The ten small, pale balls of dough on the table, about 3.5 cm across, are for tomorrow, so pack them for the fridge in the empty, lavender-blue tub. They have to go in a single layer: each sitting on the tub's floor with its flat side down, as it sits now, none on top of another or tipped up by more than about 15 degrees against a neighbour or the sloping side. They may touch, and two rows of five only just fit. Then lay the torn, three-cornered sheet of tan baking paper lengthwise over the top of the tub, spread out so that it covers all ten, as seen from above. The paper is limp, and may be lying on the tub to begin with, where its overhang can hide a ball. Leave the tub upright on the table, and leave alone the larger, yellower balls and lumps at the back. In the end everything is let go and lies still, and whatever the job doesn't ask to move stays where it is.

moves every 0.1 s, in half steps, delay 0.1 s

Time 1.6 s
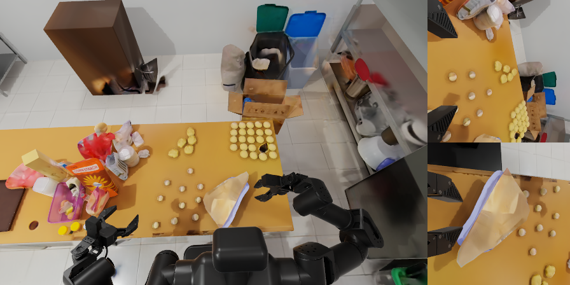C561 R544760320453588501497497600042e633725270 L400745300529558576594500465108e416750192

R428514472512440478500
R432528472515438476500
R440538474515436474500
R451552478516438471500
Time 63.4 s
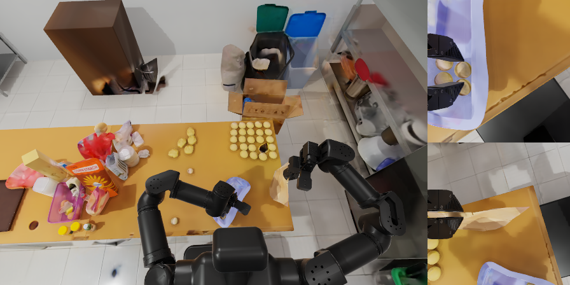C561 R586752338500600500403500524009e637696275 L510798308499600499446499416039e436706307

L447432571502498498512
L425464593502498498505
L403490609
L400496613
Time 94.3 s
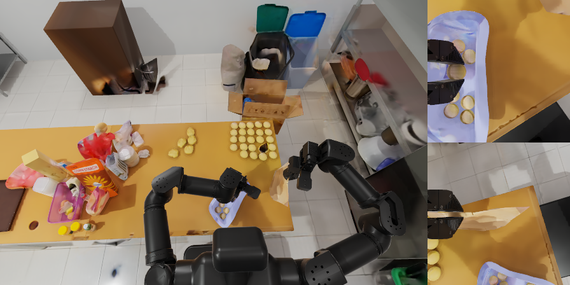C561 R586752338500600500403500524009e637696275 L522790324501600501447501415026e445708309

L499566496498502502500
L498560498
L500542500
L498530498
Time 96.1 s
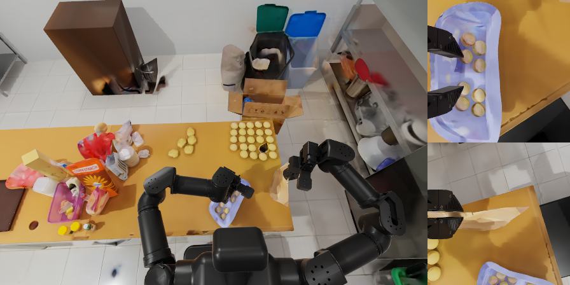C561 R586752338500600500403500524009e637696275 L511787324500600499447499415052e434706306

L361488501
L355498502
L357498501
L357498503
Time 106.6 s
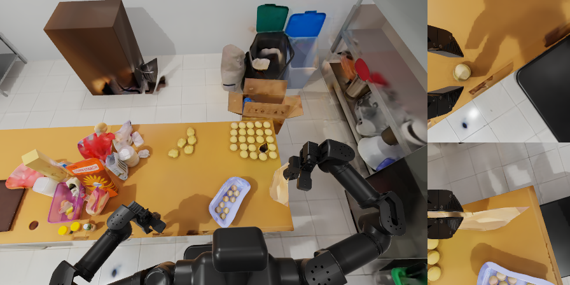C561 R586752338500600500403500524009e637696275 L414802290501600500447501415053e380709220

L498526498
L500514500500500502468
L498508500500500502468
L500504500500500500474
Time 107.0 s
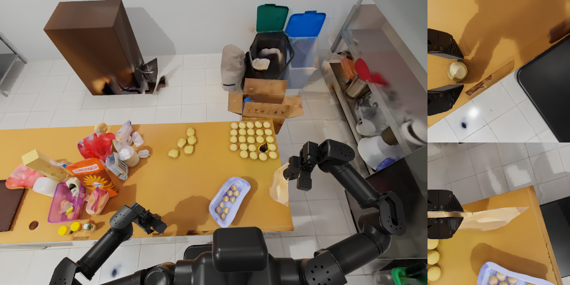C561 R586752338500600500403500524009e637696275 L414807290500600500447500415039e380709222

L502502500500500500490
L502502500500500500494
L502502500500502500494
L502480500500502500494
L502460500500500500504
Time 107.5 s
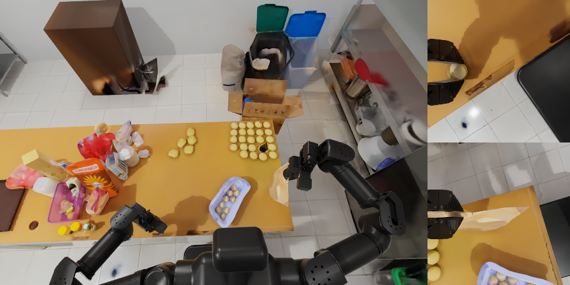C561 R586752338500600500403500524009e637696275 L414806289500600499447499415027e380709222

L507418505
L513390509
L550410524
L583444533
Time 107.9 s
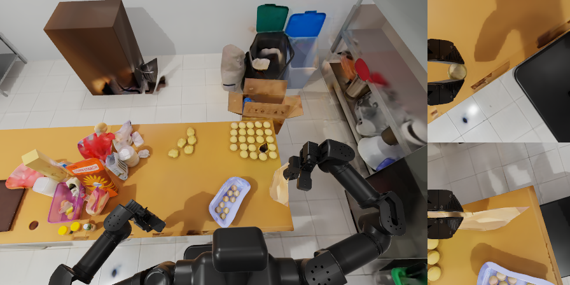C561 R586752338500600500403500524009e637696275 L416791289500600498448498415027e380708220

L622474534
L640490536
L650498534
L649498531
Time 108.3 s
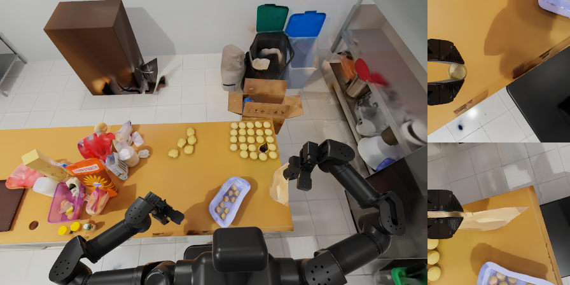C561 R586752338500600500403500524009e637696275 L440786297500600500449500414027e380705242

L647500531
L646498535
L648498537
L647498541
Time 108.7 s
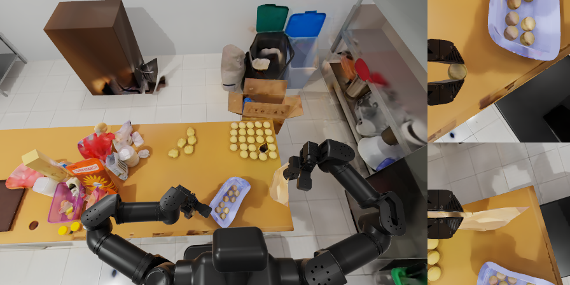C561 R586752338500600500403500524009e637696275 L470786304499600499448499415027e395701279

L649498539e637512614
L649498541e641512591
L641498540
L633500536
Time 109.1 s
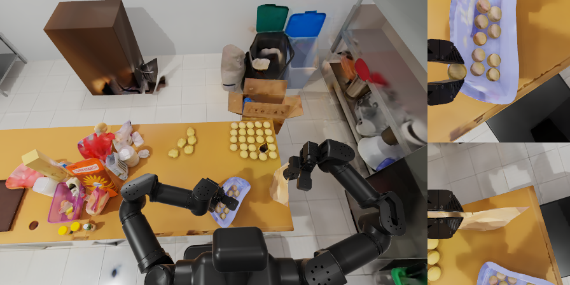C561 R586752338500600500403500524009e637696275 L499786311500600500447500415027e421704302

L595500525
L562498518
L525500509
L510500502
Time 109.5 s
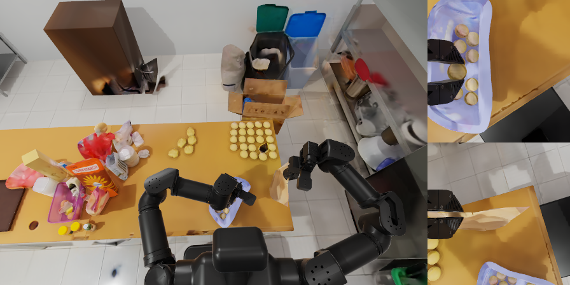C561 R586752338500600500403500524009e637696275 L516786316500600500447500415027e439706308

hold
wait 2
L500514498
L500530498
L500552500
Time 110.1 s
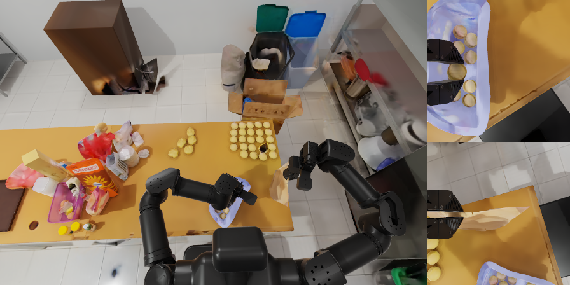C561 R586752338500600500403500524009e637696275 L517788316500600500447500415027e440707308

L500566500
L496566497
L496560497
L500542500
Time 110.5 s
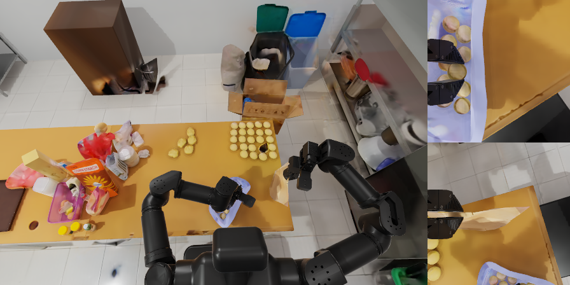C561 R586752338500600500403500524009e637696275 L517800316500600500447500415027e440713307

L500532498
L502518500500502498514
L500512500500502500511
L498506502500500500509
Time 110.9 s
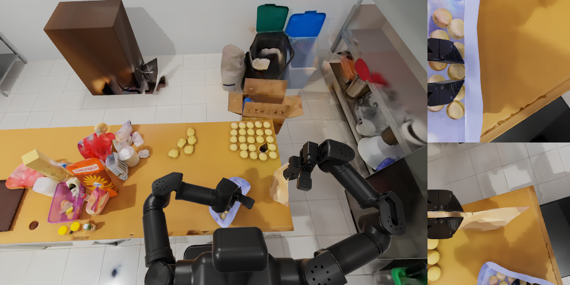C561 R586752338500600500403500524009e637696275 L517805316500600499447500415032e441717307

L498504502
hold
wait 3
L498480502
L498458502
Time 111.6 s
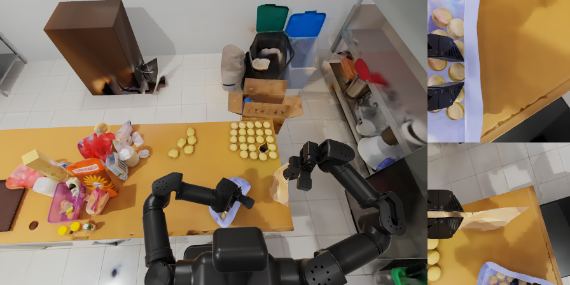C561 R586752338500600500403500524009e637696275 L517805316500600499447500415037e440716307

L484410499502500500516
L467378493502500498516
L427390488502502498512
Re500482498 L392420479502502498505
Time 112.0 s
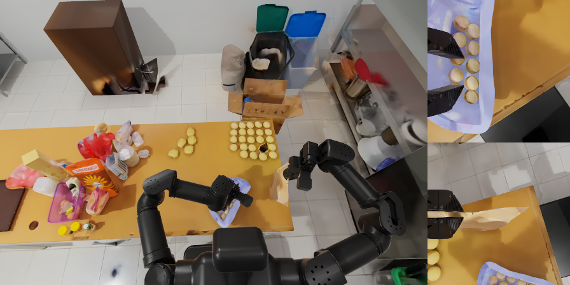C561 R586752338500600500403500524009e637695275 L511788314500600499447499415050e433708306

R494498499e500478500 L365460470
R492492500 L358484464
R471490501500504500492 L353498461
R460488498500506502492 L355498461
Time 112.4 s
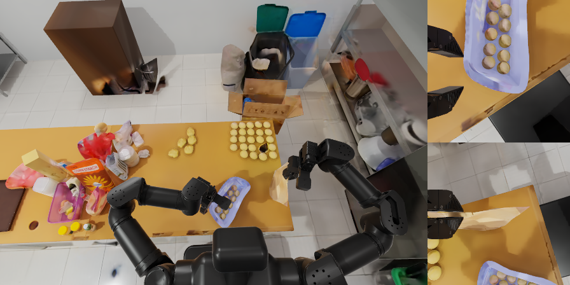C561 R585751338500600500403500525009e636693276 L484781309501600500447500415053e407700292

R443480499500506502492 L354498463
R433474501500508500492 L354498463
R408472500502510500492 L354498463
R396476498502512500492 L357500462
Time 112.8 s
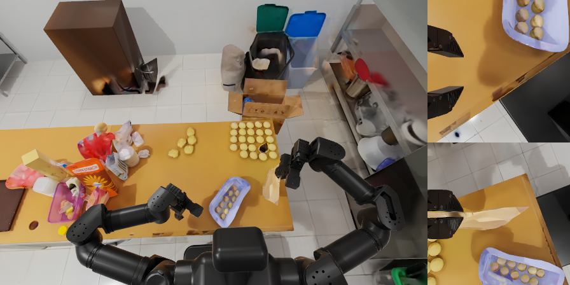C561 R573748338500600499405500532009e633691280 L454781302500600500446500416053e384700261

R389482496500512500492e458464549 L356500466
R388488498500512500492e449460553 L355498470
R392494499502512498492 L360496475
R392498499502510498492 L364496477
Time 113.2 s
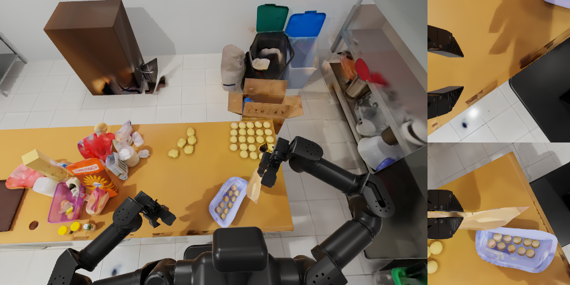C561 R551744338499600500409499541009e625686290 L425781294501600499445499416053e379709227

R391502497500508498492 L399498484
R390502499500508500492 L435498489
R390500501500506500492 L472498497
R391498503500506498492 L490498500
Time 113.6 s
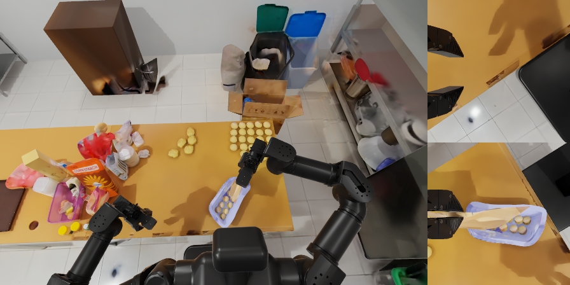C561 R529744337499600499412500548009e610682301 L407781291500600500446500416053e382711215

R390500501
R390502501502502500492e402476532
R400506503e406478524 Le498484502
R411510507502504498492 Le498482502
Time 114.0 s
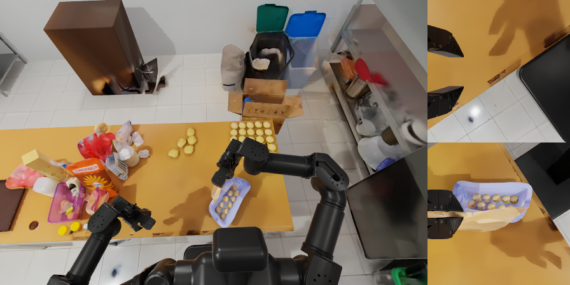C561 R507744337498600499413499550009e592679309 L407781291500600500447500415053e382711214

R425520506
R438528504
R462534505
R478536508
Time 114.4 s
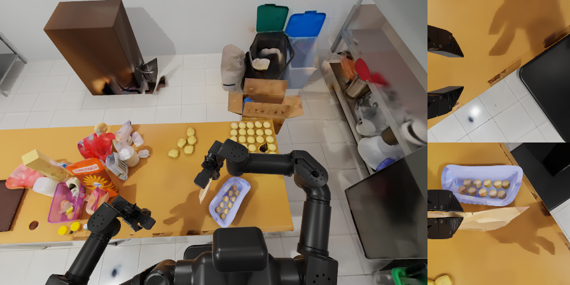C561 R492748337498600499414499551009e578679312 L407781291500600500447500415053e382709215

R492528509
R496520507
R500510508 Le498486500
R504506509 Le498488500
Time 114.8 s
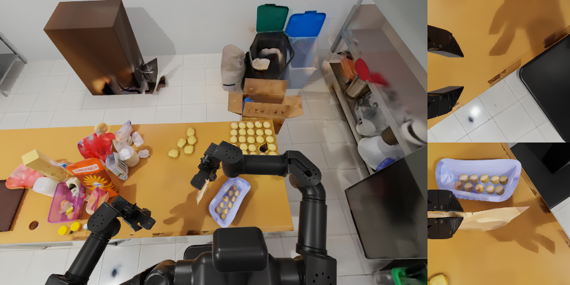C561 R489752337498600499414499551009e575681313 L407781291500600500447500415053e382709215

R506504509
R506504509
R506504509e496486497
R506504509e496486497
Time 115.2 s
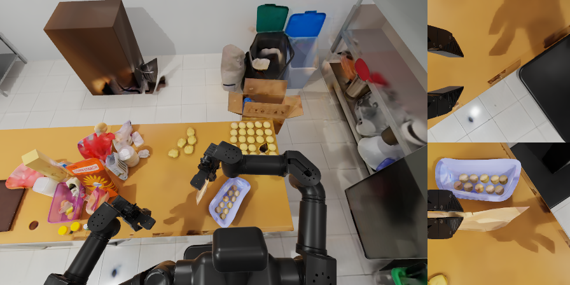C561 R489752337498600499414499551009e574681313 L407781291500600500446500416053e381708215

R505500505
hold
hold
hold
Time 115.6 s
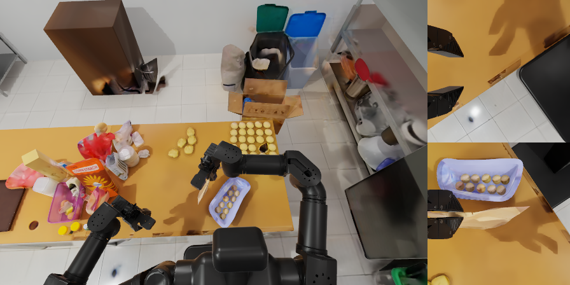C561 R489752338499600500414499551009e574680312 L407781291500600500447500416053e381708215

hold
hold
hold
hold
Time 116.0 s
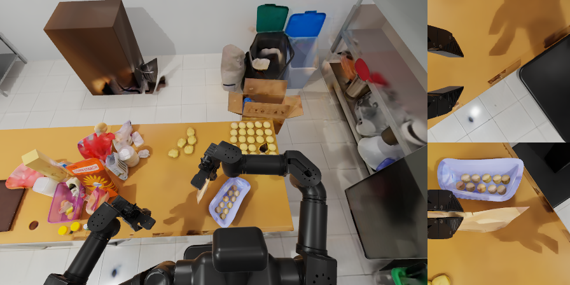C561 R489752338499600500414499551009e574679312 L407781291500600500447500415053e381708215

hold
hold
hold
hold
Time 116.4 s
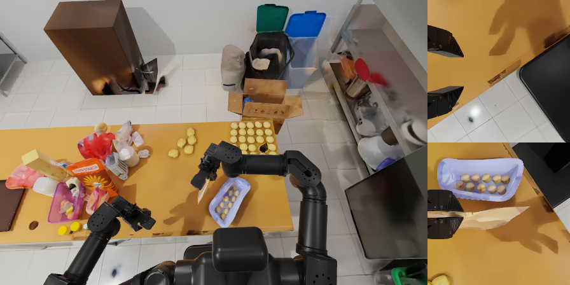C561 R489752338499600500414499551009e574679312 L407781291500600500447500416053e381708215

hold
hold
hold
hold
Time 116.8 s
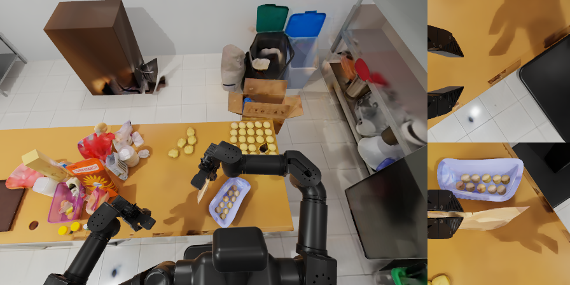C561 R489752338499600500414499551009e574679312 L407781291500600500447500416053e381708215

hold
hold
hold
hold
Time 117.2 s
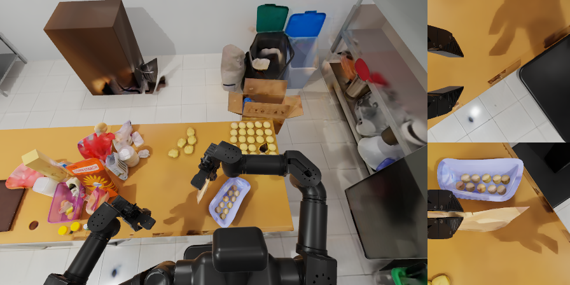C561 R489752338499600500414499551009e574679312 L407781291500600500447500416053e381708215

hold
hold
hold
hold
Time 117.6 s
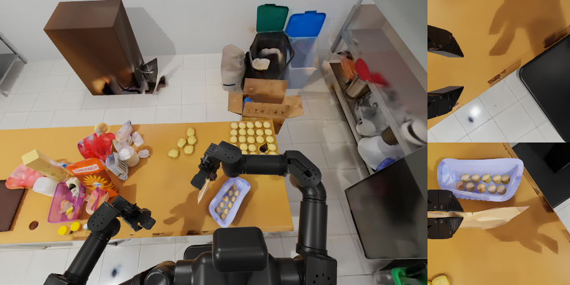C561 R489752338499600500414499551009e574679312 L407781291500600500447500416053e381708215

hold
hold
hold
hold
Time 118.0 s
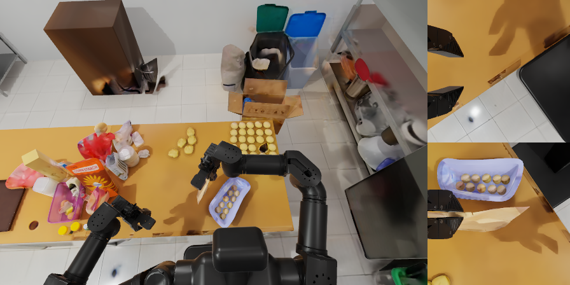C561 R489752338499600500414499551009e574679312 L407781291500600500447500416053e381708215

hold
hold
hold
hold
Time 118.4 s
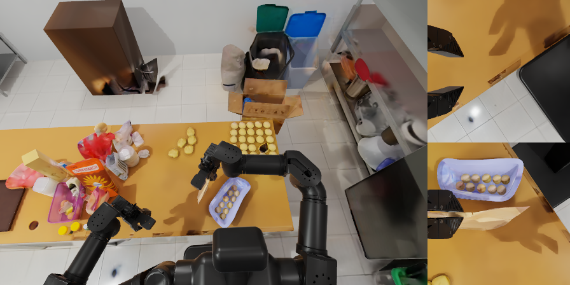C561 R489752338499600500414499551009e574679312 L407781291500600500447500416053e381708215

hold
hold
hold
hold
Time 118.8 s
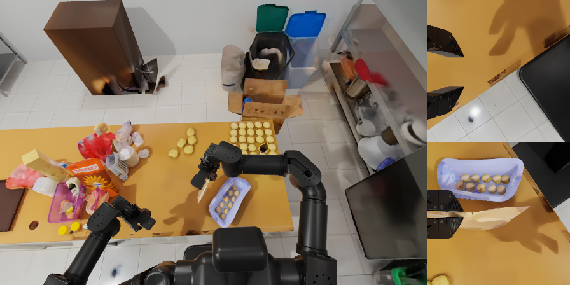C561 R489752338499600500414499551009e574679312 L407781291500600500447500416053e381708215

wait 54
R500516500
R498534500
R507560495
R512576490
